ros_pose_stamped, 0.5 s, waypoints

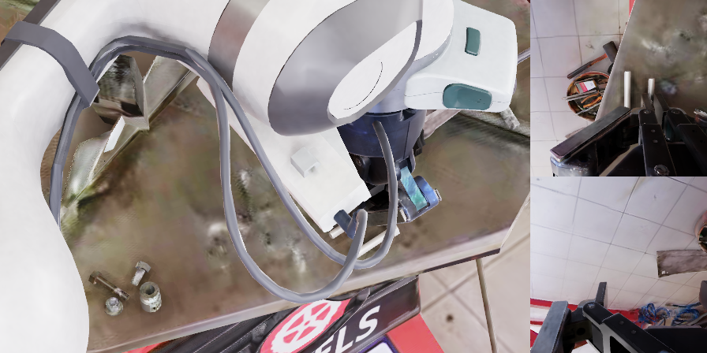R 351 -437 -99, 49 1 -87, 0 100 1, 88. L 511 278 19, 0 0 -100, 37 93 0, 8. Camera 13 55 810, 50 31 -81, 53 -85 1
right_pose: {position: {x: 0.3509, y: -0.4372, z: -0.0994}, orientation: {x: -0.001, y: 0.967, z: 0.004, w: 0.254}}
right_gripper: {position: 0.0876}
left_pose: {position: {x: 0.5111, y: 0.2784, z: 0.0188}, orientation: {x: 0.190, y: 0.982, z: 0.002, w: 0.000}}
left_gripper: {position: 0.0083}

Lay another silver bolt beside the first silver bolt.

left_pose: {position: {x: 0.5047, y: 0.2801, z: 0.0161}, orientation: {x: 0.192, y: 0.981, z: 0.001, w: 0.003}}
left_gripper: {position: 0.0004}
